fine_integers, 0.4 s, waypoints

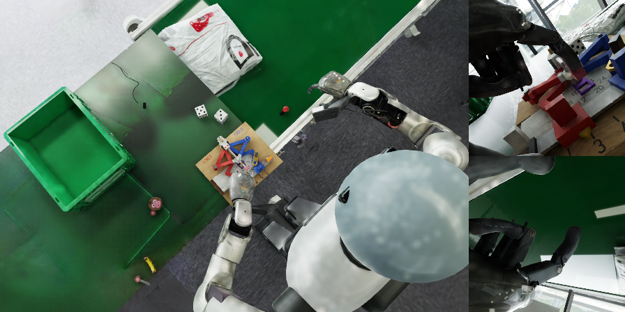R 348 -342 128, 17 18 -97, 98 -1 18, 53, tips 96 90 104, 39 160 136, 15 103 70, -4 109 76, -20 105 68. L 290 70 68, 25 -2 -97, -63 76 -18, 82, tips 101 -88 95, 42 -179 132, 15 -102 70, -3 -112 70, -17 -107 70. Camera 246 168 1236, 14 -12 -98, -68 -73 -1
34840,-34205,12796,-21973,-22107,-3911,5348,9551,9023,10436,3948,15975,13631,1486,10346,6989,-357,10897,7627,-1962,10466,6832,29045,7002,6768,-10070,27278,-1595,8238,10096,-8827,9519,4202,-17928,13189,1523,-10151,6988,-269,-11189,7015,-1706,-10688,7001

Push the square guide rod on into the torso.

34842,-34206,12804,-21975,-22108,-3910,5831,9546,9037,10438,3948,15949,13631,1486,10346,6989,-356,10897,7627,-1962,10466,6832,30482,6801,5859,-10030,27313,-1593,8796,10092,-8844,9524,4201,-17894,13200,1522,-10146,7003,-268,-11189,7015,-1706,-10688,7001
